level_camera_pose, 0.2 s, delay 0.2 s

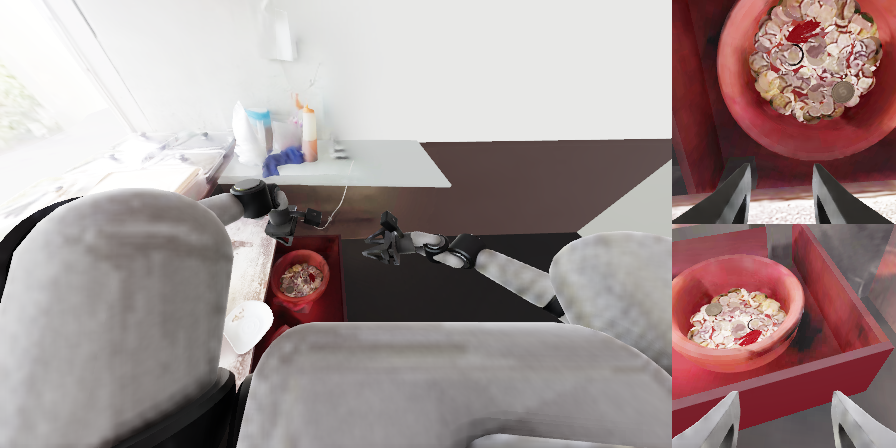R 96 477 371, -87 44 22, 25 1 97, 45. L -140 459 387, 7 100 2, -5 3 -100, 31. Base. Camera 513, 0 71 70, 100 0 0
R524619343413544522525501597045 L465615347507600502495503400031 B500500500

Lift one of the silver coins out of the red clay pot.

R524619343413544522525501597046 L472626344499600500486500401030
